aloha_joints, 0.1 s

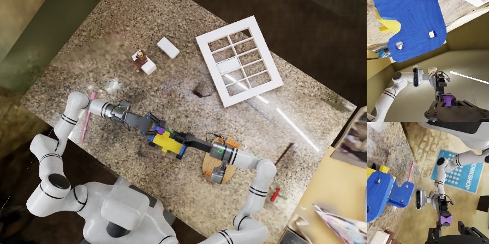R joints 43 86 -93 -64 -47 -87 -7, 328 -6 262, -14 98 -14, -35 9 93, 39. L joints -15 -96 89 80 43 78 107, 321 48 255, 14 -98 14, 93 18 33, 19. Camera 292 -54 1163, 10 5 -99, 48 -88 1
[-0.269, -1.673, 1.555, 1.399, 0.754, 1.368, 1.871, 0.31, 0.744, 1.501, -1.629, -1.109, -0.812, -1.526, -0.127, 0.62]

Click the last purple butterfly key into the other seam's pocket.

[-0.269, -1.674, 1.555, 1.400, 0.754, 1.368, 1.871, 0.00, 0.750, 1.511, -1.636, -1.121, -0.820, -1.510, -0.120, 0.64]
